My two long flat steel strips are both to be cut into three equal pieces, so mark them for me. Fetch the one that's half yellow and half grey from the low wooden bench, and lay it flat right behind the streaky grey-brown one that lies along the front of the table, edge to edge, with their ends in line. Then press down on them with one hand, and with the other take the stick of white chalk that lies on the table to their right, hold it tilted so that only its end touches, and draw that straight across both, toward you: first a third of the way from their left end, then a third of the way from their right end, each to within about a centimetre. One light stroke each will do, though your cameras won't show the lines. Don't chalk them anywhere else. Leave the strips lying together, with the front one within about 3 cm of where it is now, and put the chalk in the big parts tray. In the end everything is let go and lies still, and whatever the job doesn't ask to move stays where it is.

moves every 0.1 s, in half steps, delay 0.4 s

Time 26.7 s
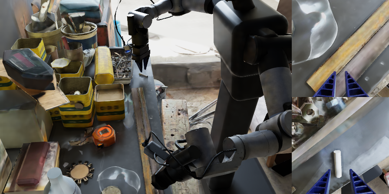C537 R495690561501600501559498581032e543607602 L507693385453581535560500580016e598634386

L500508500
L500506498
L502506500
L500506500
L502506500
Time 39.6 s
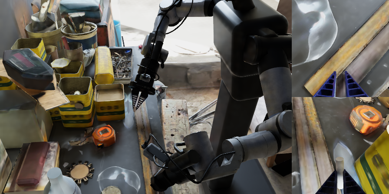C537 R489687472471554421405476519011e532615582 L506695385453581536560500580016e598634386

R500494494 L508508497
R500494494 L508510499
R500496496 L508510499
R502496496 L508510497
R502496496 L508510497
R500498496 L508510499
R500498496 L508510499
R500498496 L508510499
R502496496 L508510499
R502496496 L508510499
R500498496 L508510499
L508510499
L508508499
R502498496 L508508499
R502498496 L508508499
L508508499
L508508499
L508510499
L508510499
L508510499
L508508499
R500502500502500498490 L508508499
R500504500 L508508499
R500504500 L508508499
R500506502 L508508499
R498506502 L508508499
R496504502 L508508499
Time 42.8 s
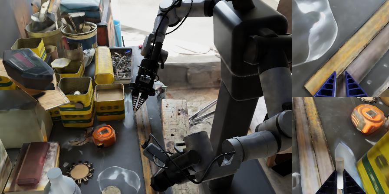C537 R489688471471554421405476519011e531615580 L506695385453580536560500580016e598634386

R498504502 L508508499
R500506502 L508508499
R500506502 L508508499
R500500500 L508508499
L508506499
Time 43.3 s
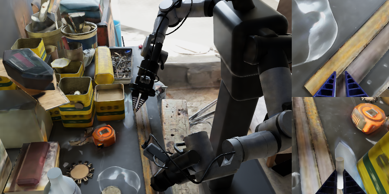C537 R489689471471554421405476519011e531616580 L506695385453580536560500580016e598634386

L508506499
L508508499
R500502500 L508508499
R500504500 L508508499
R506504502 L508508499
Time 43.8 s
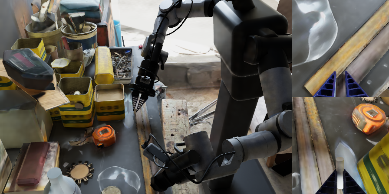C537 R490689471471554421405476518011e532616580 L506695385453581536560500580016e598634386

R512502503 L508510499
R520502505 L508510499
R522502507 L508510499
R524502508 L508510499
R524502506 L508510499
R524502506 L508510499
R524502506 L508510499
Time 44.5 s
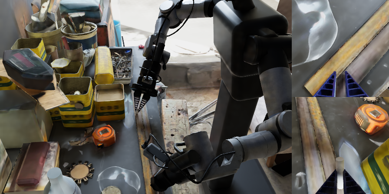C537 R493689471471554421405476518011e533619582 L506695385453581536560500580016e598634386

R524502508 L508510499
R524502506 L508508499
R514504505 L508508499
R512502505 L508508499
R512502507 L508508499
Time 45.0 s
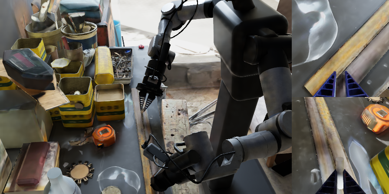C537 R498689472471554421405476518011e536622585 L506695385453581536560500580016e598634386

R512502505 L508508499
R510504505 L508508499
R510504505 L508508499
R510502507 L508508499
R510502507 L508508499
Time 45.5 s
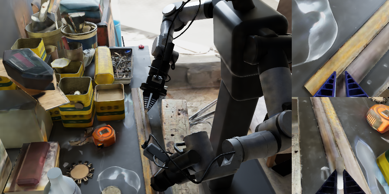C537 R503689472471554421405476518011e538624587 L506695385453581536560500580016e598634386

R504502506 L508506499
R500502504 L508506499
R498502504 L508506499
R498502504 L508508499
R498502504 L508508499
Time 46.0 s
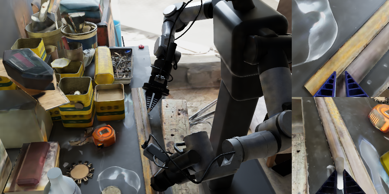C537 R505689473472554421405476518011e539625589 L506695385453581536560500580016e598634386

R498502504 L508508499
R498502504 L508508499
R498502504 L508510499
L508510499
L508510499
R498484504 L508510499
R498468506 L508510499
R495436516 L508510499
R494414528504498500490 L508510499
R476426567518502499490 L508502499
R466448594530502498490 L508496499
R452472617534504498490 L508484497498500496508
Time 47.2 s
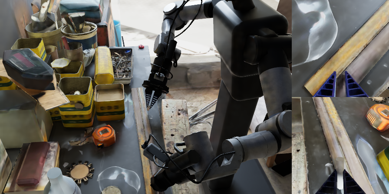C537 R505685475471555422405477519011e539621591 L506695385453581536560500580016e598634386

R452484617534504498490e522432526 L504470496498500498507
R448494625536508498490e524462526 L502458494500500500523
R448490619532508496490 L507456492500500500519
R446488619532506496490 L509456487500500500530
R446490621532506498490 L511456487500500500520
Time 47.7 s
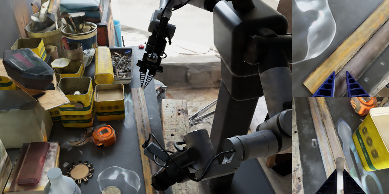C537 R497673497471571436404476516011e539595597 L507694385454582535560499580021e598632385

R448492621534508498490 L513458481500500500530
R448494621534508496490 L515458479500500500520
R448496621532506496490e494506496 L515464479500500500524
R448500621532506496490e491514491 L513470483500500500515
R456526591526506496490 L511478485500500500516
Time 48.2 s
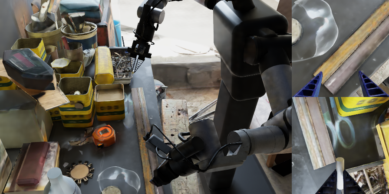C537 R483672533471590467404474514011e543588601 L509682383454581535560499580068e600627383

R462548566520506497490 L509482487500500500509
R480558537512502497490 L507488492500500500507
R487554519 L506490494
R492542503 L504494496
R496532502 L502496498
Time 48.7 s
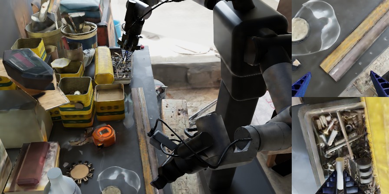C537 R472675558473596491404474513011e541589600 L512676379454581535560499580098e601624381

R496520498
R498514496
R498506496
R498502494
R498502494
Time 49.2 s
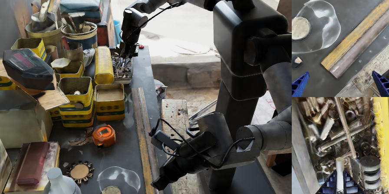C537 R469686563474596495404475513011e538594597 L513674378454581535560499580103e602623381

R498502494
R498502494
R498500494
R500500494
R500500494
R498500494
R498500494
R500500494
R501500492
R501500492
R498500494
R498500494
R498500494
R500500494
R500500494
R500500494
R500500494
R500500494
R498500496
R498500496
hold
hold
R500500496498498500516
R500500498498500500516
R500500500500500500512
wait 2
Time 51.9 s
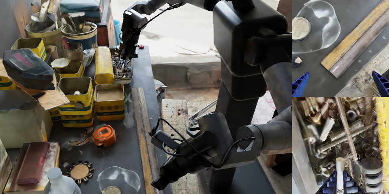C537 R469687563474596494404475511013e538595597 L513674378454581535560499580103e602623381

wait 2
R500492500
R500484500
R500456500
R500436500
R512418501498500502523
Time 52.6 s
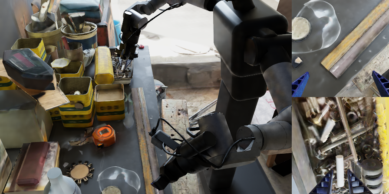C537 R469687563474596494404475512026e538594597 L513674378454581535560499580103e602623381

R528412500500500502523
R540426503500500502532
R548444497498498500520
R542464503500500500519
R526474500500500500509
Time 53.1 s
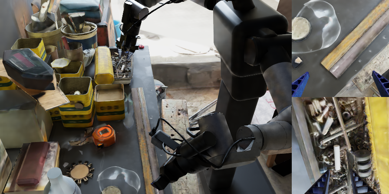C537 R471674564474596495404475512041e541589599 L513674378454581535560499580103e602623381

R514488499500500500505e509504509
R504494498e504508506
hold
hold
hold
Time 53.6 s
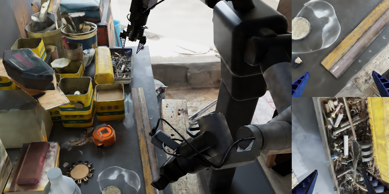C537 R480662564473596495404474512074e548583605 L513674378454581535560499580103e602623381

hold
hold
hold
hold
hold
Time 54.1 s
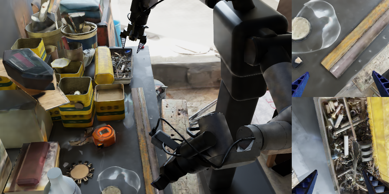C537 R480662564474596494404474512074e548583605 L513674378454581535560499580103e602623381

hold
hold
hold
hold
hold
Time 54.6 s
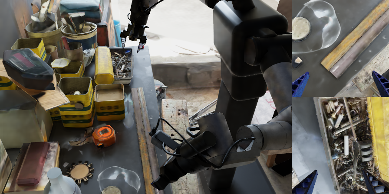C537 R480662564474596494404474512074e548583605 L513674378454581535560499580103e602623381

done
